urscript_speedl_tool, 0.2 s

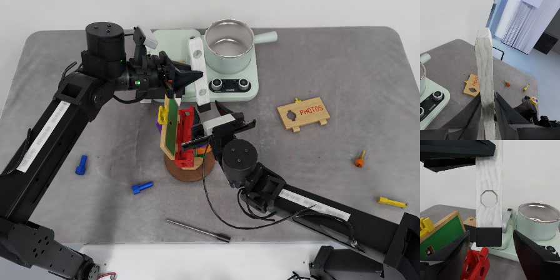R -5 608 358, -38 12 92, 92 5 38, 50. L -29 522 395, 92 29 28, 37 -37 -85, 12. Camera 873, 0 91 42, 100 0 0

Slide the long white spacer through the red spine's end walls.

speedl(in_tool([0.002, 0.001, 0.000, 0.00, 0.00, 0.00]), a=5) # right
rq_move(113) # right
speedl(in_tool([0.000, 0.000, 0.000, 0.00, 0.00, 0.00]), a=5) # left
rq_move(255) # left
